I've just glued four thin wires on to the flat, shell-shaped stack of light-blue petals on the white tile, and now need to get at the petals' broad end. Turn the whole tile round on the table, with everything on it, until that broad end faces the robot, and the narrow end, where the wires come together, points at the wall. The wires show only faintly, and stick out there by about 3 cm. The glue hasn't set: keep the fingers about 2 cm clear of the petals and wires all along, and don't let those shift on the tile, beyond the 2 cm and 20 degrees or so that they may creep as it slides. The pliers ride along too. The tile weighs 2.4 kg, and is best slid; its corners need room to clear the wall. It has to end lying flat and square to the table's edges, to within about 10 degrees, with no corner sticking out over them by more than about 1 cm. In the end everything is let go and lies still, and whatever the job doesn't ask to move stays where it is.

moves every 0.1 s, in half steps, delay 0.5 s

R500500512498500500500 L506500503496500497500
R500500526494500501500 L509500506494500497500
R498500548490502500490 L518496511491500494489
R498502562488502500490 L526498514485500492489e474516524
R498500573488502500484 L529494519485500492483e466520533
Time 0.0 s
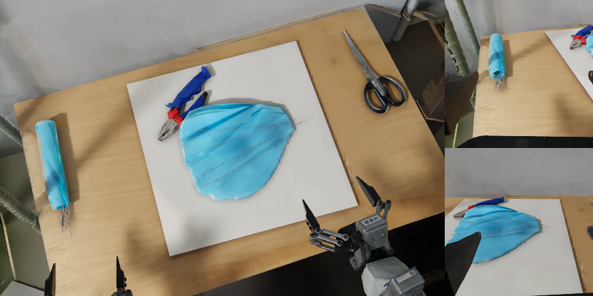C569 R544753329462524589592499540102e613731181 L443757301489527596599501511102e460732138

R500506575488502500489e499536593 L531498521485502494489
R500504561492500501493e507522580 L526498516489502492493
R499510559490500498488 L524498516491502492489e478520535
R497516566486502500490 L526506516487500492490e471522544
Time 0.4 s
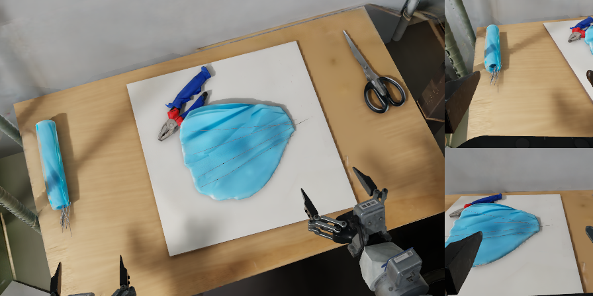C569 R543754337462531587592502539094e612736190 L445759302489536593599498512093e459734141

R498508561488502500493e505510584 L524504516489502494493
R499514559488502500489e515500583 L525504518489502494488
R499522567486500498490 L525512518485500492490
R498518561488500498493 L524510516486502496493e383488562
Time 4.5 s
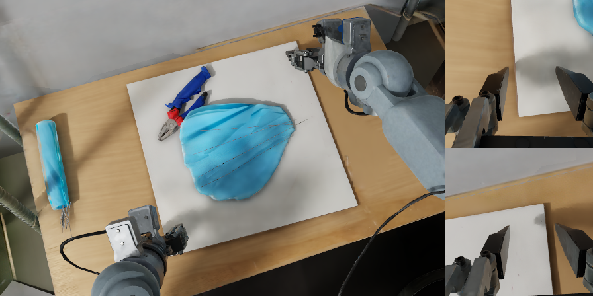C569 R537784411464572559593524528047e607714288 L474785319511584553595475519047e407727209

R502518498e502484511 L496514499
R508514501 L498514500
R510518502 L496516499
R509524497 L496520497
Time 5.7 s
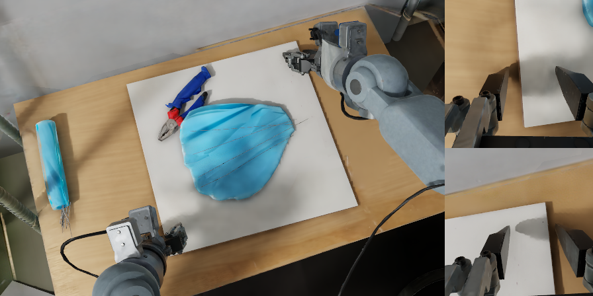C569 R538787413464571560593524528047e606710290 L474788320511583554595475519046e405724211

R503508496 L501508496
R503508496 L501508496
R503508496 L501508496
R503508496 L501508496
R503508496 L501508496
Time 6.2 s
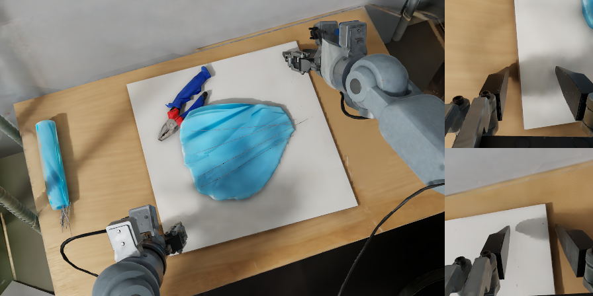C569 R537787414464571560593524528047e606710290 L474788320511583555595475519046e405724211

R503508496 L501508496
R501502494 L505502497
R499496492 L509498495
R498498489 L511498496
R497498491 L514498498
R495498493e507486505 L514498500e497492518
R491498494e505484507 L514498500e497492518
R487498494 L512498502
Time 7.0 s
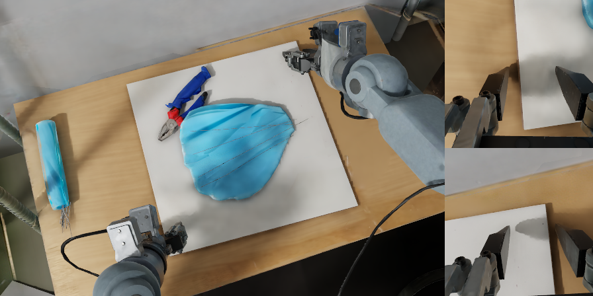C569 R537787413464572560593523528047e606710290 L474788320511583554595475519046e405725211

R483498491 L514496502
R477498490 L518496501
R471496489 L522494502
R471496489e499488508 L522492500
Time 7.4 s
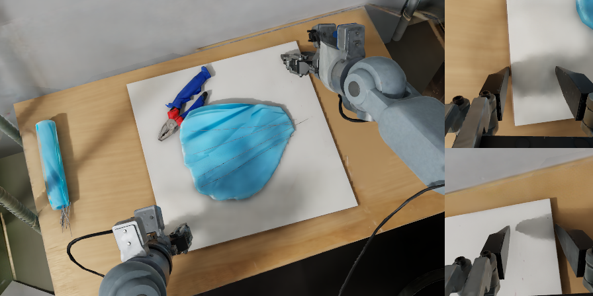C569 R536787412464572560593524528047e607709290 L477788320511584554595475519046e406725213

R471496489e498484510 L522492500501500496500
R471496489500492502500 L525492496
R469496491500492502500 L527492494503500496500e501500506
R467496491499492504500 L529492495
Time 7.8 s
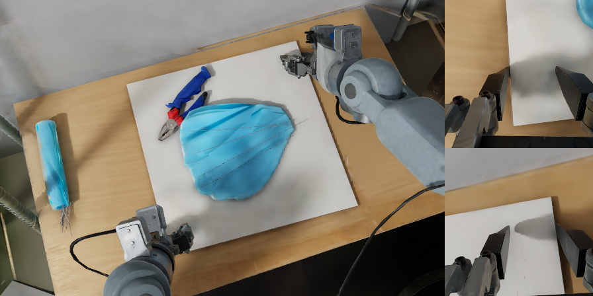C569 R536787411466572561594522526047e607708291 L477788320509584554595477520046e406725214

R467496491499492504500 L530492493503500496500
R465496490499492504500 L528492492
R465496490499492504500 L528492492503500494500
R465496490499492504500e494486511 L527492494503500494500
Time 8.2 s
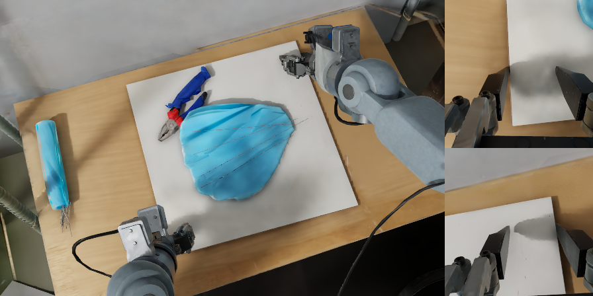C569 R536787411466572561594521528048e607707292 L478788319507584554595477522047e407725214

R463496490499492504500e494486511 L528494492501500494500
R465496490499492504500 L528494492
R465496490499492506500 L530494493503500496500
R467496491499494504500 L527494494
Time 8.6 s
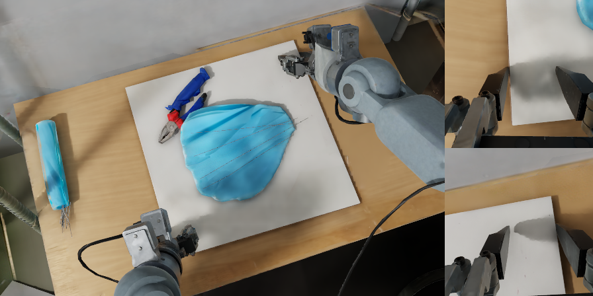C569 R535787412465572560593521530048e607706292 L479788318507583555594476524047e407726214

R467496489499494504500 L525494496
R469496489499496504500 L523494498
R469496489499496504500 L521494497
R469496489499496504500 L521494497
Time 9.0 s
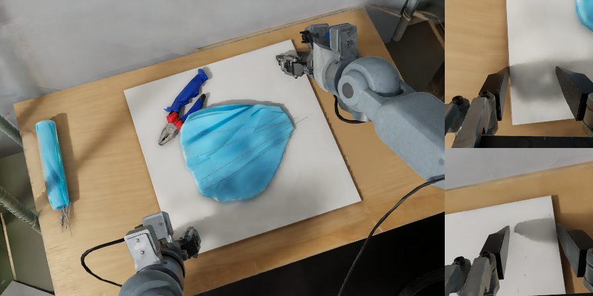C569 R534787412463571559592521532048e607704294 L480788317505583556593476526047e407726214

R469496489499496504500 L523494498
R469496489499496504500 L523494498
R469496489499494504500 L521494497
R463496488499492504500 L528494492501500494500
R459496489499490506500 L532494489501498494500
R455496491499490506500 L537494486501498494500
R455496489499488504500 L537494486501498494500
R453494488499486504500 L537494486501498494500
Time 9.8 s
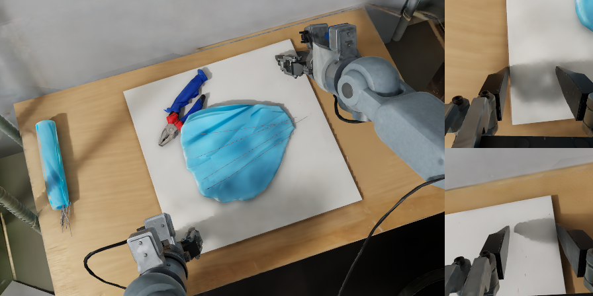C569 R534787412463571560592520532048e606704294 L480787317505583556593476526047e408727214

R455494489499488504500 L536492488501496494500
R454494486499488504500 L536492488501496492500
R454494486501486506500 L536494488501496492500
R454496486501486506500e488486512 L534492489501496492500
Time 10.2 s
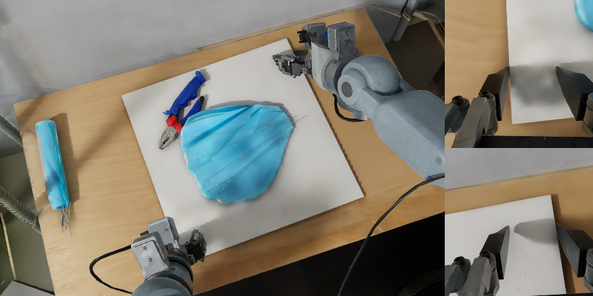C569 R532787412461571559591521536048e606704294 L482787315504583556592475530047e410729213

R452496486499488504500e486486514 L536492488501498492500
R452496486499486504500 L536492488501496494500
R452496484499486506500 L536492490501496494500
R456498485499486504500 L536492492501498492500
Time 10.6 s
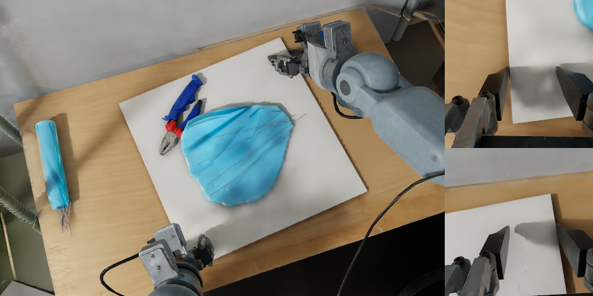C569 R529787412457570557589520542048e604703296 L485787313503583556590473535047e412731213

R454498484499486504500 L534492491503496492500
R454498484499488504500 L534492491503496492500
R452498482499488504500 L534492489501498492500
R452496482499486506500 L534492491501498492500
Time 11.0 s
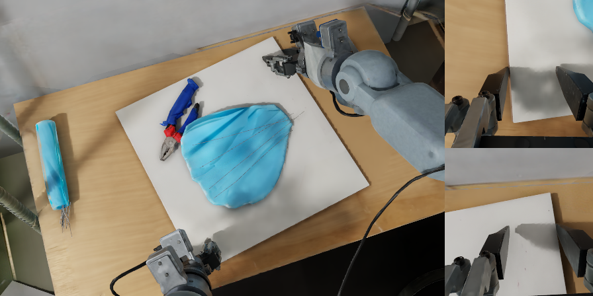C569 R526787412453569555586521547048e603701297 L489787310502583556587471540047e415734213

R452496482499486506500 L532492493501496494500
R454498483499486504500 L532492493501496494500e511506510
R453498480499486504500 L533492493503496492500e509504509
R455498481499488504500 L532492493503498492500
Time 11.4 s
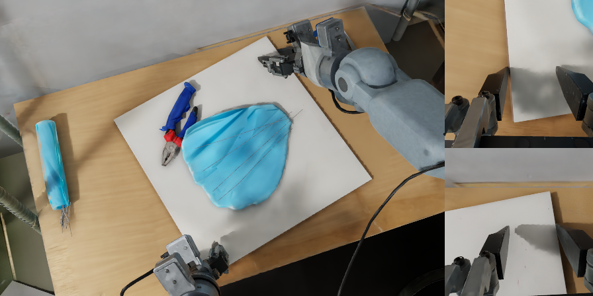C569 R523787412450569552583520553048e600701298 L492787308502583556584468544047e418736212

R455498481499488504500 L533490493501498494500
R453498480499486506500 L532490493501498494500
R455498481499486506500 L531492495503498492500
R456498481499488504500 L529492497503496494500
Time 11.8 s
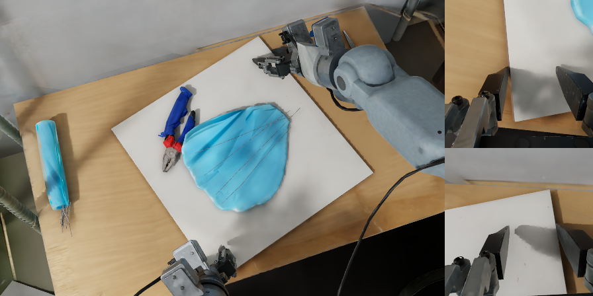C569 R520787411447568550579520557048e599700299 L495787306501583556581466547047e420737213

R455498479499488504500 L531490497503496494500
R455498479499488504500 L531492495503498492500
R457498479499488504500 L527490498503498494500
R461498480499490504500 L522490500
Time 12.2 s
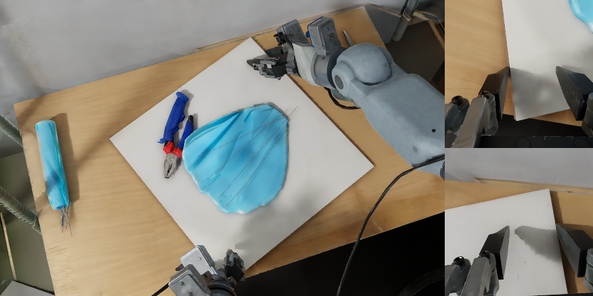C569 R517787411443568547576520562048e597700300 L498787305502583556579465550047e422739213

R461498480497490504500 L524492502503498494500
R461498480497490504500 L522492502503496494500
R461498480499490504500 L522492500
R461498480499490504500 L522492500503500496500
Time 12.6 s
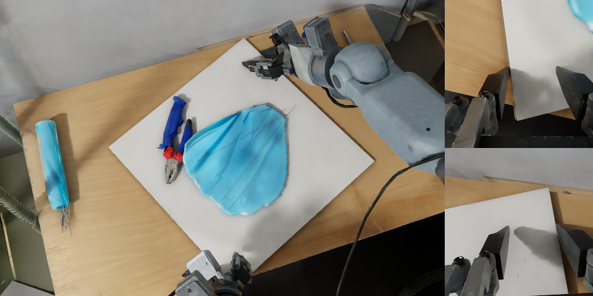C569 R514787410441567545573519566048e595700300 L502787303501583556577463553047e425741213

R461498480497490504500 L522492500503498494500
R461498480497490504500 L522492502503498494500
R467498480499492504500 L516492503
R471498481499494504500 L511492506
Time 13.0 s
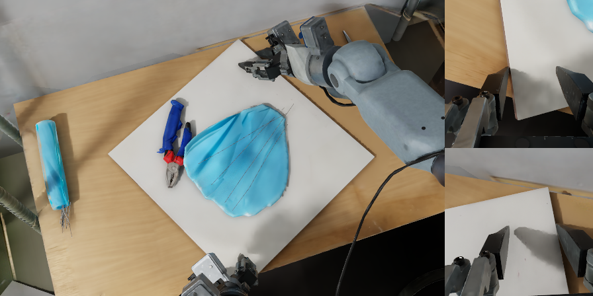C569 R512787409440567544570519568048e593700301 L504787302501583556575462554047e427742213

R473498481497494504500 L509492506
R473498481497494504500 L509492506
R473498481497494504500 L509492506
R473500481497496504500 L509492506
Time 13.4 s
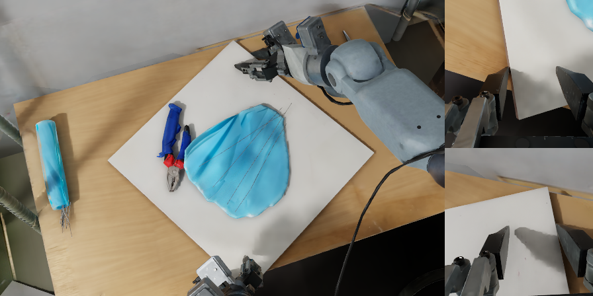C569 R511787409438566542569519570048e592700301 L506787301502582557573460556047e428743212

R473500481497496504500 L509492506
R473498481497496504500 L509492506
R475498482497494504500 L507492505
R475500482497494504500 L507492505
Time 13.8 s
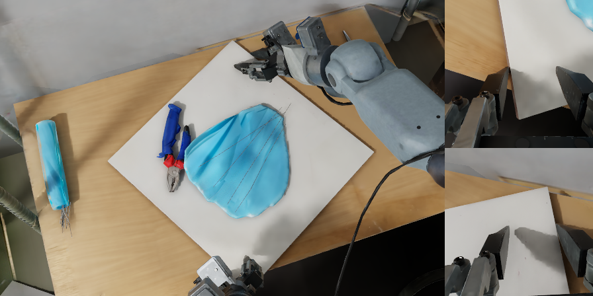C569 R510787409438566542568519570048e592700301 L506787301502582557573460555047e428743212

R475500482497496504500 L507492505
R475500482497496504500 L507492505
R475500482497496504500 L507492505
R475500482497494504500 L507492505
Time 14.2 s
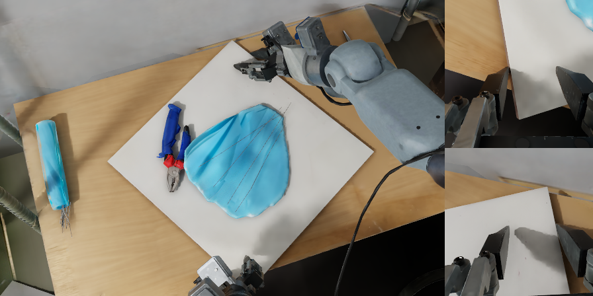C569 R510787409438566542568519570048e592700301 L506787301502582557573460555047e428743212

R475500482497494504500 L507492505
R477500482497496504500 L507492505
R475500482 L507492505
R475500482497496504500 L507492505
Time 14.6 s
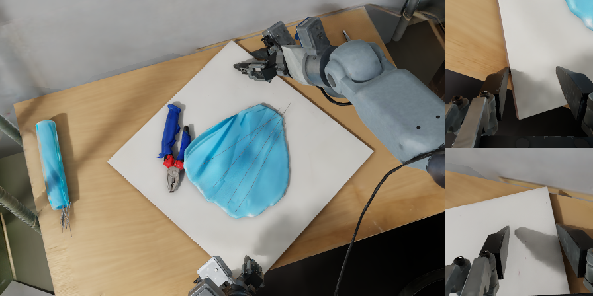C569 R510787409438566542568519570048e592700301 L506787301502582557573460555047e428743212

R477500482497496504500 L507492505
R477500482497496504500 L507494505
R491498494497494504500 L500496500
R507498507497494504500 L492498497
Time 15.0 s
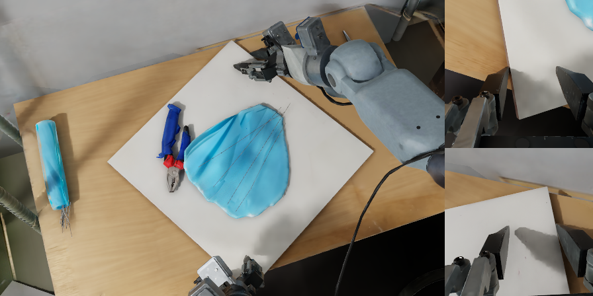C569 R510787409438566542568519570048e592700301 L506787301502582557573460555047e428743212

R515488506498502502500 L484486497502504502500
R521476505498510500500 L476478500499506504500
R531458499498516500500 L460468508499510508500
R532446493498518500500 L447460512500512510500
R535448481496522501500 L438460518502516512500
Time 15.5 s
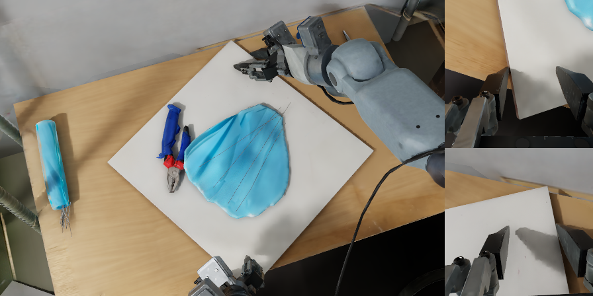C569 R511787409436566540567521571048e593700301 L506786301503582558574459554047e427742212

R540452478496526501500 L434466520502520514500
R541468472496528501500 L433476526502522514500
R539476470496530501500 L435484528502524514500
R538486466496528501500 L432494532500526514500
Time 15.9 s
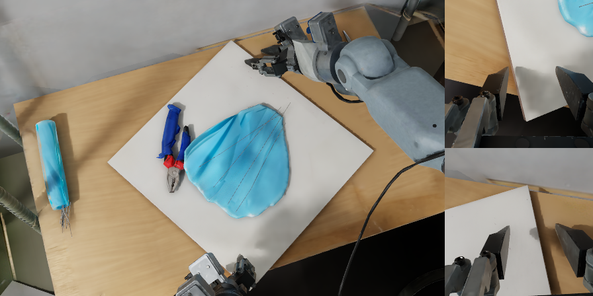C569 R519782409443568546575521563047e600698299 L501780302504582557579462549047e421738213

R540490466496528501500 L434500534498526512500
R542492464494528499500 L431502538492526509500
R538490464494528499500 L433504540489528508500
R536488463496528501500 L431500550489528508500
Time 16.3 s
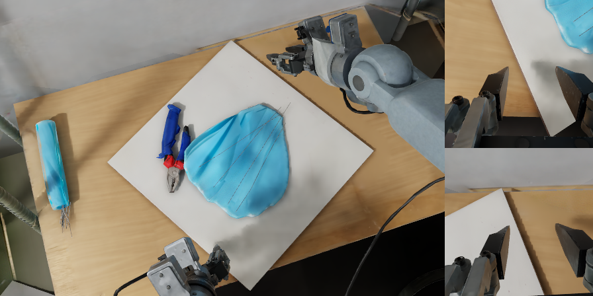C569 R532776405457571556589522540047e615697292 L488775307508582556591471530047e409727213

R537492459496528501500 L436502548485528508500e469434542
R539494458495528503500 L435500552485526508500e466412559
R536492455497528504500 L433502554484526510500
R536492453497528504500 L435504554484526510500
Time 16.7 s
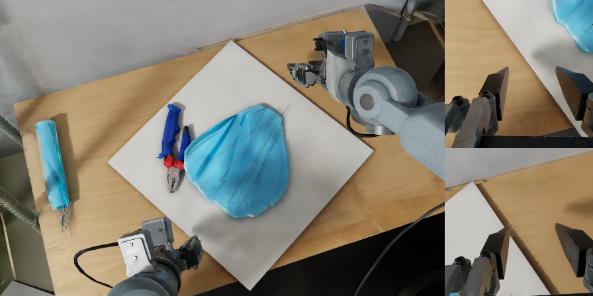C569 R542776398472574561596522518047e622698287 L478776314517586548597476509047e400715216

R530492450497528506500 L426502559484526512500e505274618
R530490450501528506500 L427502561484526514500e551280626
R529492448503528507500 L422500569484528514500e591302626
R526494441501528508500 L417498578487526516500e615352614
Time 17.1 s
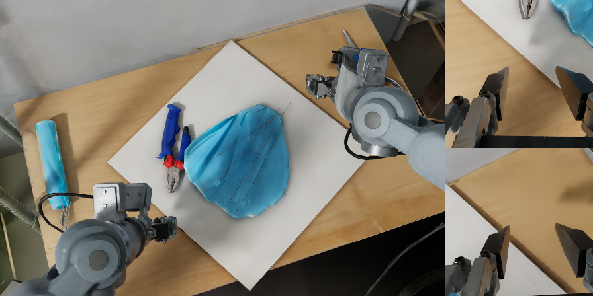C569 R551776390484576563597523498047e627698282 L472776321525590535597477491047e396697227

R524492439502528511500 L418498580491522517500
R522492439504526511500 L435500575494522511500
R518498436504524511500 L446504572499522508500e582504560
R515504433504522513500e520514465 L457512576503520507500
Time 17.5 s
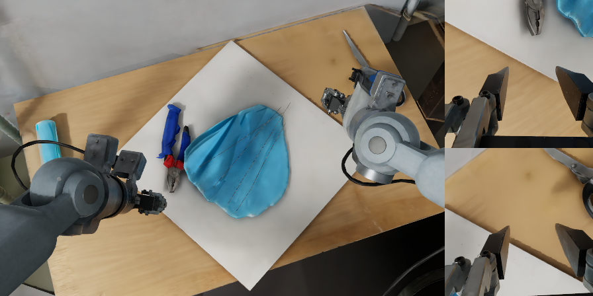C569 R559776379497576565593527474047e632699277 L465776332529595515592477469047e405661252

R512508437504520511500e518516464 L464520571503518507500
R507506459503512507500 L474516548501510504500
R501510470503508507500 L480518539504506503500
R506512473503510507500 L484522536504508501500
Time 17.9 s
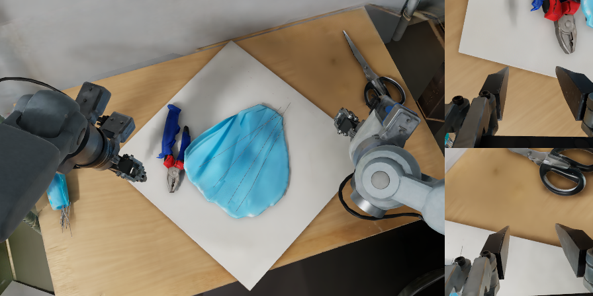C569 R564776368504574567585533458047e636700272 L458776344526596507587479455047e422650267

R505516470501508504500 L487524530504508501500
R502506486 L487514520
R500508490502502502500e501520484 L488512512
R499510492e499524482 L492516511504500501500
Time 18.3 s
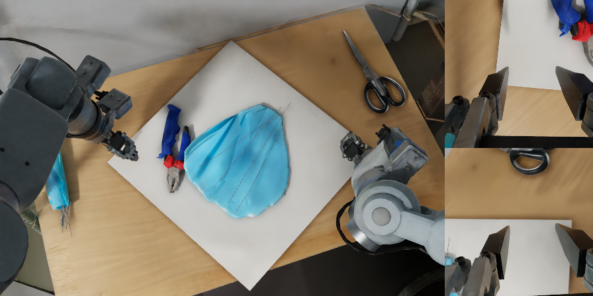C569 R566779357507573568577540450047e638702267 L454780355526597505581481444047e433658275

R498516489499504504500 L492520509
R499508496 L493518507502500500500
R500502500 L495510507
R500506502 L495512505
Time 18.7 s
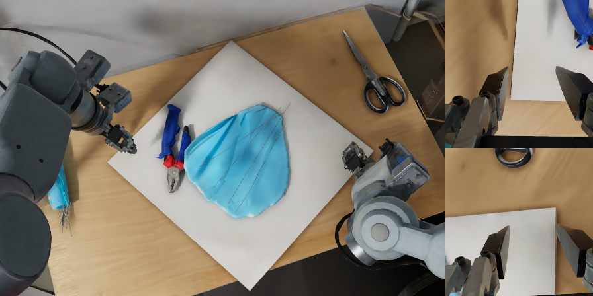C569 R567781355508572569575541448047e639703265 L454782358526596506579482442047e436663277

R500508502e494522485 L493514503
R500512502e495526483 L494518501
R500506500 L492510501
R501498504 L494504501
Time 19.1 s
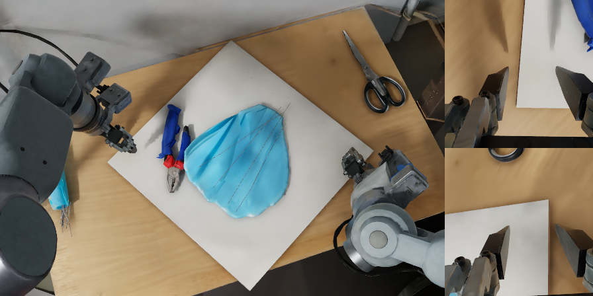C569 R567784353508572568573542447047e638707262 L454785360526596507579483441047e436667277

L494502501
L494502501
L494502501
L494502501
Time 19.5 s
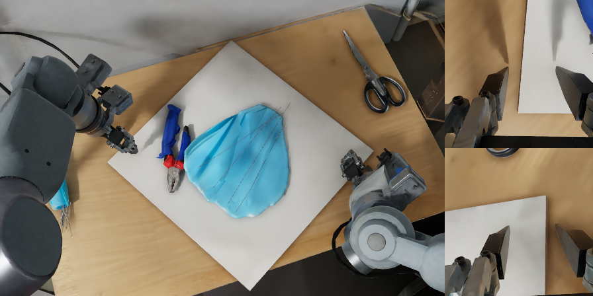C569 R567786353508572569573542447047e638709261 L454787360526596507579483441047e437668277

L494502501
L496500499
L496500499
hold
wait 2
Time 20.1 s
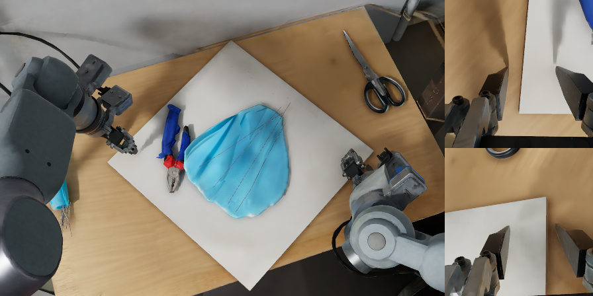C569 R567786353508572569573542447047e637710261 L453788360526596507579483441047e437668277

L503502496
R500498502 L507504493498502502500
L514502490494502501500
R498498502 L516500490493502503500
R495498503e493516493 L511504492
R495500505e491520492 L512504490498502502500
R496502501 L514502488496502501500
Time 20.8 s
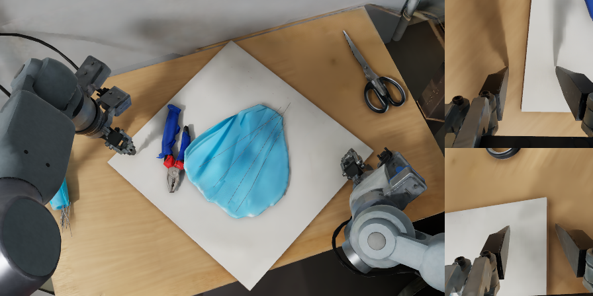C569 R567786353508572569573542447047e637710260 L453788359525597506579483441047e437668277

R498500502 L516502486
R495500503498498498500 L519502485
R497498506 L522504479496500497500
R499498506e495512495 L522504477494500497500
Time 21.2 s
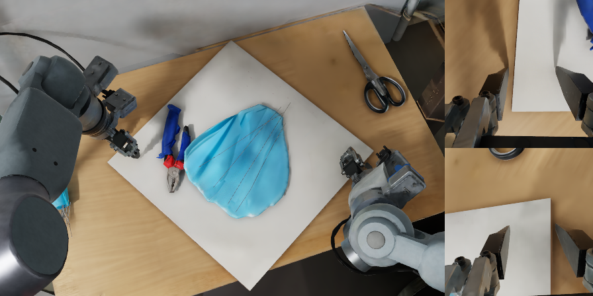C569 R566786353508572569573543447047e637711260 L455788357524597503579483441047e439668278

R499500506e495512493 L522504479
R499500508500496498500 L521504473497496495500
R498498510500494498500 L522504467497494495500
R498496514500494498500 L524504461497494495500
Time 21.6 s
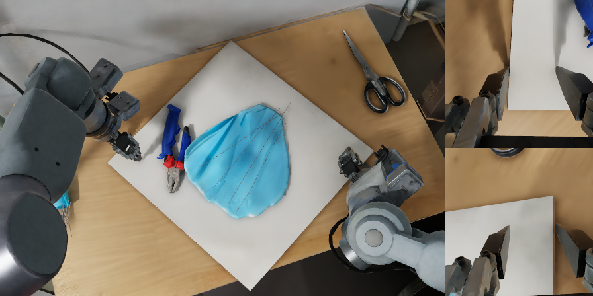C569 R566786354508573568574541447047e636712260 L455788356522598503579484441047e438666278

R500496514500494498500 L526504462497494495500
R497496516501494496500 L527504460497496495500
R498496514501494496500 L528504462497496495500e495476495
R496496514500492498500 L528502462497496495500e499474496
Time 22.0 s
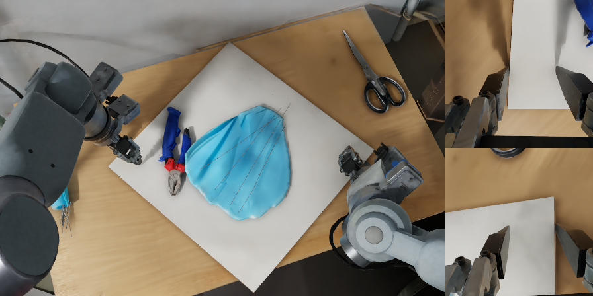C569 R566786355508573568576540448047e636713259 L455788353522598504581484443047e435663276

R494496513500492498500 L524504461497496495500
R494496515500494498500 L527504460495494493500
R494496513500492498500 L527504460497494495500
R492496513500492500500 L528504462497496495500
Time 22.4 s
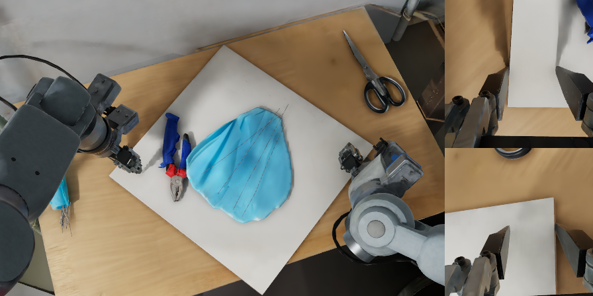C569 R567786357508574567578537450047e636712260 L456788349522597506584484448047e431659274

R494496513500492498500 L530502462497496495500e503478496
R494496513500492498500 L530502462497494495500e506476499
R492496513500492498500 L528502462497496495500
R490496513500494498500 L528504464497496495500
